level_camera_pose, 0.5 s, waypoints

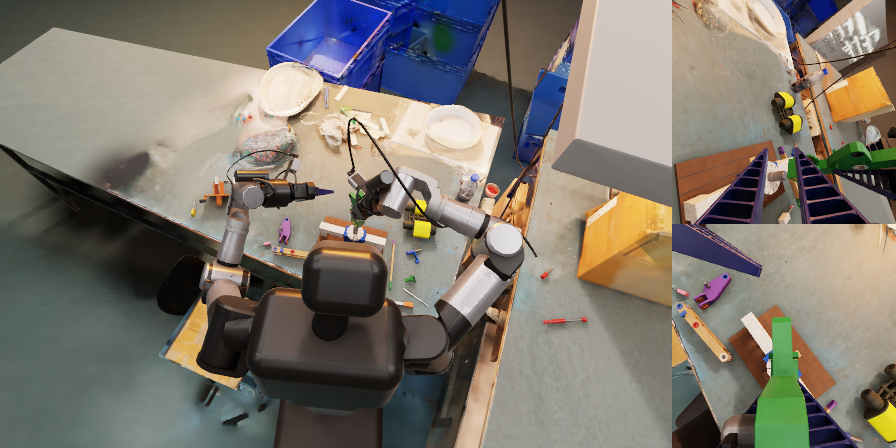R 89 996 606, -32 87 38, 78 1 63, 14. L -11 1002 682, 86 37 35, 50 -77 -40, 28. Camera 1221, 1 87 49, 100 -1 0
R522749402468587538578501563014 L497751420586537535550423460028

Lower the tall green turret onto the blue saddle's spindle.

R521752401467587538576500565000 L497750420586537535550423460029
